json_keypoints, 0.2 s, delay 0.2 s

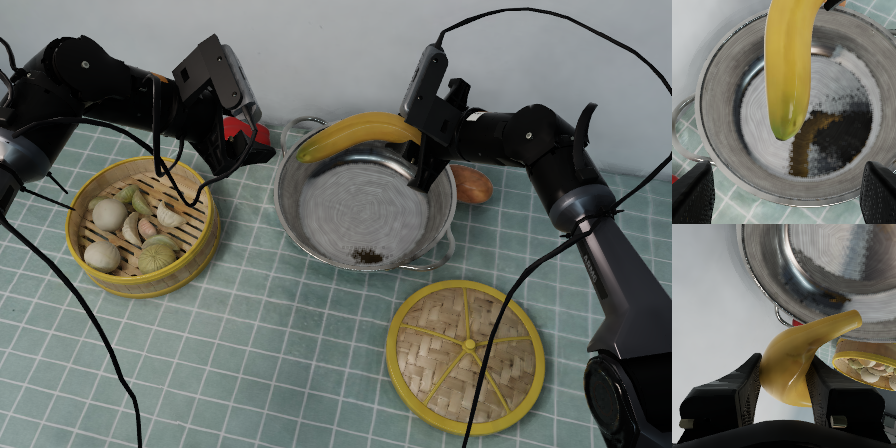R 508 -14 202, 44 64 -63, -89 22 -40, 36. L 424 157 269, 43 -55 -71, -83 -54 -8, 62. Camera 23 -18 793, 49 9 -87, 19 -98 0
{"right": {"points": [455.7, -90.6, 278.4, 533.3, -20.3, 213.4, 483.3, -8.0, 191.3]}, "left": {"points": [372.6, 223.7, 354.8, 390.2, 134.8, 266.1, 458.6, 179.4, 272.8]}}

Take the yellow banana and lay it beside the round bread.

{"right": {"points": [455.6, -90.6, 278.8, 526.3, -18.6, 210.7, 490.2, -9.7, 194.7]}, "left": {"points": [371.6, 223.9, 353.1, 388.5, 134.9, 264.3, 457.5, 179.6, 270.8]}}
